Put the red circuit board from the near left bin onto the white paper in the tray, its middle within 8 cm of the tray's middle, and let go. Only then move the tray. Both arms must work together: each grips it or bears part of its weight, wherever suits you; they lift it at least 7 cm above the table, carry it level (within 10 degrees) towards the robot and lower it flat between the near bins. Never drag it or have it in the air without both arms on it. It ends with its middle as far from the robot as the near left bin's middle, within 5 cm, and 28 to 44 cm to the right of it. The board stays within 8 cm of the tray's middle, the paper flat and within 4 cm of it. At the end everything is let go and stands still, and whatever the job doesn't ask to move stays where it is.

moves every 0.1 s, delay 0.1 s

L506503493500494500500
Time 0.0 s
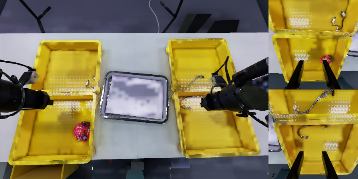C573 R588629269501600500600499502045e608579210 L415620270505600504600495506045e406576205

L512505487499489500500
L522510475498480500500e504500478
L528513467497473500500e509502471
L532516461497472500493
L533515461497471500493
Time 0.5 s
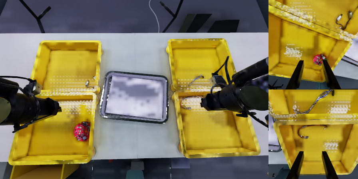C573 R588629269501600500600499502045e608579210 L424625259503600504592496540044e409577196

L535515460497470500493e521503465
L535515461498470500500e520498465
L534515461494471500495
L534515461490471499500
L525515474496480500500e507495485
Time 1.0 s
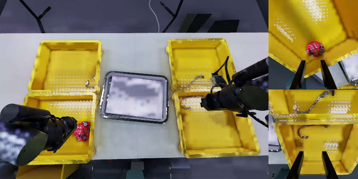C573 R588629269501600500600499502045e608579210 L441632240501600497556502583034e421580181

L515516483501489502500
L506509490501495501500
L503503495
hold
hold
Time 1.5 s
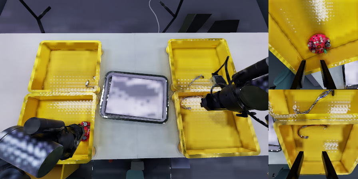C573 R588629269501600500600499502045e608579210 L446637234501600496542503591033e424578176

hold
L501512500501501500500
L501524500503502500500
L500532497502502501500
L500534497501502501500e499498498
L500526498e498500501
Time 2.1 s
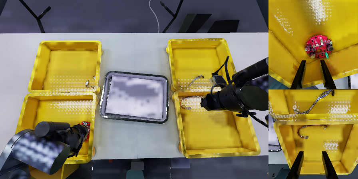C573 R588629269501600500600499502045e608579210 L447647234501600500544500590033e425577174

L498518499
L499508501
L499502501
hold
hold
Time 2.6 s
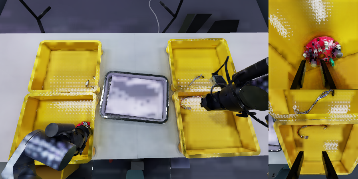C573 R588629269501600500600499502045e608579210 L446653233501600499545500589033e425577174

L500500501501501500466
L500500501501501500466
L499500500500500501480
L499500500500500501485
L499500500500500500485
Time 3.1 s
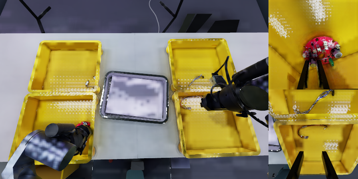C573 R588629269501600500600499502045e608579210 L446653234501600500546500589015e424577174

L500500500500500500485
L499489502
L498479504
L496460511
L494445515500501500490
L506455524500515500490
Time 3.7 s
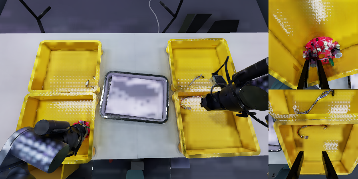C573 R588629269501600500600499502045e608579210 L445641235501600499545501589015e422578178

L519472530499528500490e465507567
L529486533501535500490e466503574
L527495533504537501490
L531499530502537500490
L531499529501537500490e499499565
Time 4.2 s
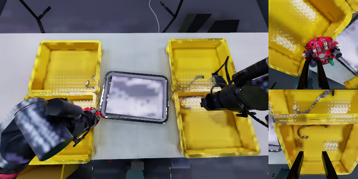C573 R588629269501600500600499502045e608579210 L457631249501600499584500554015e412581206

L531499531501537501490e503495565
L530499531501536501490
L531499531501536500490
L533499530501536500490
L534501530501536500490e518483553
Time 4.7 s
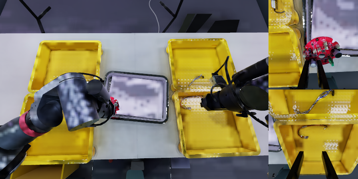C573 R588629269501600500600499502045e608579210 L473632264500600499599500489015e417580234

L534503530501536500490e518479552
L529505532501536501490
L531506530500535500490
L533507529500535500490
L533507529501535500490e531483531
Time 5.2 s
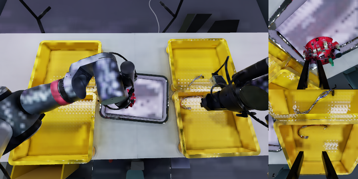C573 R588629269501600500600499502045e608579210 L489634278500600500571500429015e429573255

L528521524501529500490e529489522
L522534521501524500490
L511535510500513501490
L505528505500504501490
L501520501
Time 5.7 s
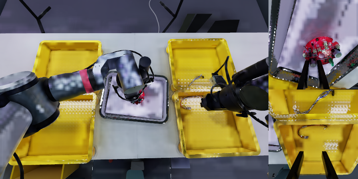C573 R588629269501600500600499502045e608579210 L500647288500600500537500407015e442571262

L499515499
L500507500
L500503500
hold
hold
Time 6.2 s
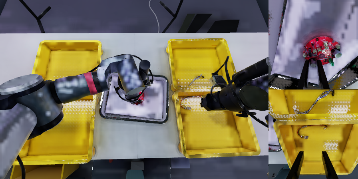C573 R588629269501600500600499502045e608579210 L501652288500600500536500407015e444572261

hold
R492501497499494500500 L500500500501500500518
R484501495499488500500 L500500500501500500518
R471502491498478501500e512490511 L500494499500500500514
R461503488498470501500e514487518 L499488500
R456503485497466501495 L496475504500501500500
R452503485497465502495 L495466507500503500500
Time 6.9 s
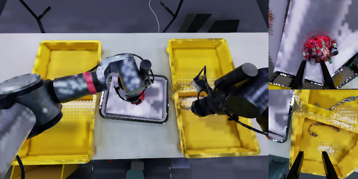C573 R574630265500600497593501537045e611576215 L501649288500600500535500406031e443571262

R452504485497465502494e495498532 L486472524500509500500
R451505485497464502500e493497537 L478483538500516500500
R454508486498464502500 L472493546501517500500
R452511486498465504500 L473497545500517500500
R454514486497467504500e478502532 L474498542500515501500
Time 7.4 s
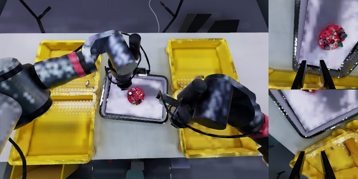C573 R550633257500600492552507585038e605577230 L492640303500600500510500401031e440563267

R456515487498468504500e477499535 L477497539501514500500
R468512491499476503495 L484498528500510500500
R477509493499484502495 L489499519500506500500
R490505498500492500500e493497512 L498499509500503499500
R496501499e499495509 L500499503
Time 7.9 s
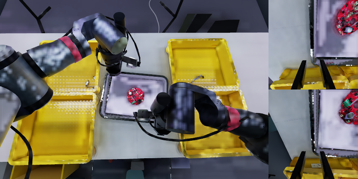C573 R533639251499599488511512599034e596578241 L483639318499600501490501401031e442559271

L502499500
hold
hold
hold
hold
hold
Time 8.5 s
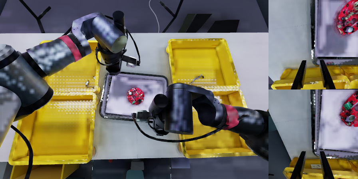C573 R533639251499599489510511599034e595577243 L483639318500600500490500401031e443559271

hold
R500508500 L500508499
R500516499 L500516499
R501522498 L499523498
R500523497e500500501 L498525499
R500519498e500498503 L498520499
R501514500 L498516499
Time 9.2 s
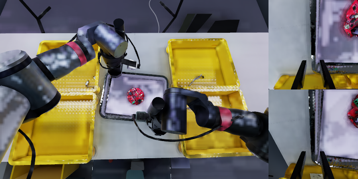C573 R532648251499599488510512599034e595578242 L484647318501600500490500400031e446561270

R500507501500500500466 L498509499500500501468
R499502500499500501466 L498504499500500501468
R499501499499500501481 L498501500500500501482
R499501499500500500483 L498501500500500501484
R499500499500500500483 L498501500500500501484
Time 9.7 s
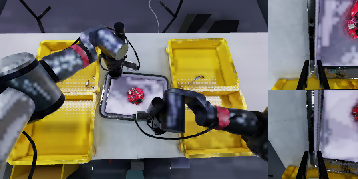C573 R533651251499599488510512599018e595578242 L484650318501600500490500400016e448563269

R499500499500500500483 L498501500500500501484
L498501500
L498501500
L498501500
L498501500
L498501500
L498501500
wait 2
R500496500 L499496500
R500491501 L501490499
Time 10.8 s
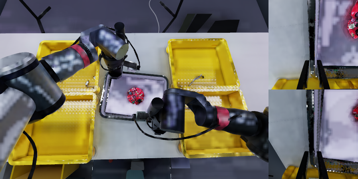C573 R533650251499599488510512599018e595578242 L484650318500600500490500400016e448562269

R503490503500499501490 L500489499500499500490
R505492506500497501490 L499491500501497500490
R504487505 L498487499
R502482503500498500490 L498482499500498500490
R503470505501498500490e506484516 L497471499500498499490
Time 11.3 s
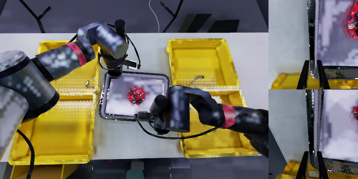C573 R534645251499599487507513599018e597575244 L483645317499600500493500400016e444561270

R504461506501497500490e508478521 L497461498501497499490
R505464494501496500490 L497462487501496500490
R504470481501496501490 L497468474501497500490
R503483467500497501490 L497484461500498499490
R501494460e503497501 L497495455
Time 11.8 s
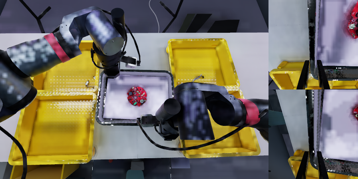C573 R537630246500599488502512599018e600570248 L482629309500600500499500400016e433557269

R501501456500498500490e500499501 L497502452499499500490
R502503458501497500490 L498503453
R501517465 L498518462500499500490
R500530473e500509489 L498532470
R500536484e500505493 L498538482
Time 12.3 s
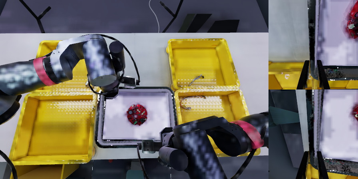C573 R537634227500599489500511599018e601573245 L481633288500600500501500400016e423560262

R500537492 L500539491
R500529498 L500530496
R500519498 L500520496
R500513500 L500513499
R500510500 L500511499e503509494
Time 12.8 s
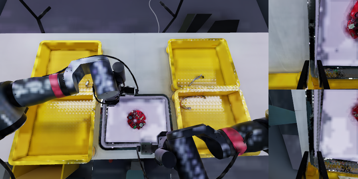C573 R537649223500599488499512599018e600575241 L481648284500600500502500400016e424567258

R500505500 L500506499e502507495
L500502499
hold
hold
R499500500500499500516 L499500499500500501517
R499500500499499500516 L499499499500500500517
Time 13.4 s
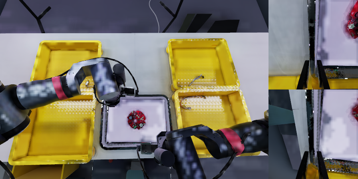C573 R537650223500599488499512599019e600576241 L481650284500600500502500400017e425569257

R500496500500500500513 L500495500500500500514
R500492502 L499491500
R501482502 L499482500
R502475503 L499474501
R501474503 L499473502
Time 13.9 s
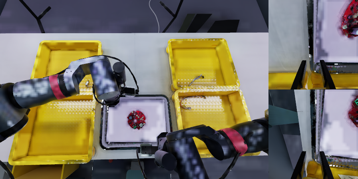C573 R537645222500599488499512599032e600575242 L481645283500600499502499400032e424567258

R501476503 L499476501
R501487502 L499486500
R501496502 L499495501
R501500502e500497505 L498499500
R501500502
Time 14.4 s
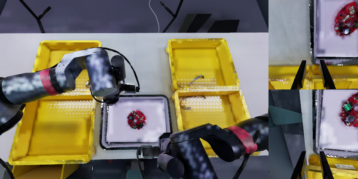C573 R537638223500599488499512599032e600574244 L481638283500600500501500400032e422564259

hold
R502500501
R502500501
hold
hold
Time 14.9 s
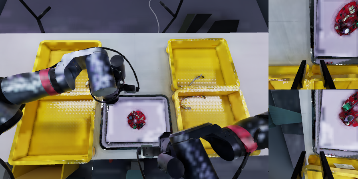C573 R537638223500599488499512599032e600573245 L481638283500600500502500400032e422564259

hold
hold
hold
hold
hold
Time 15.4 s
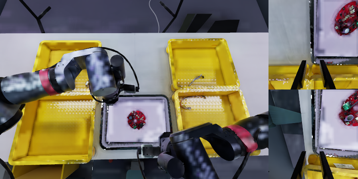C573 R537638223500599488499512599032e600573245 L481638283500600500502500400032e422564259

hold
hold
hold
hold
hold
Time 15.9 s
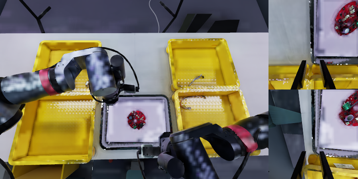C573 R537638223500599488499512599032e600573245 L481638283500600500502500400032e422564259

done
